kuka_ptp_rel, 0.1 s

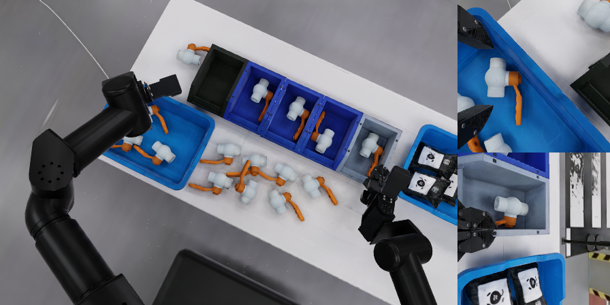R joints -41 -37 59 -86 -80 24 -44, 593 -172 65, 71 1 -71, 1 -100 0, 3. L joints -72 65 -94 -79 35 53 -35, 444 525 59, 9 10 -99, -67 -73 -14, 88. Camera 210 125 1410, 17 8 -98, 45 -89 0

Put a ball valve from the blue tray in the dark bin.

R: GRIP(0.0)
L: PTP_REL {A1 0.97, A2 -0.92, A3 0.02, A4 1.85, A5 0.15, A6 -1.23, A7 0.33}
L: GRIP(88.7)
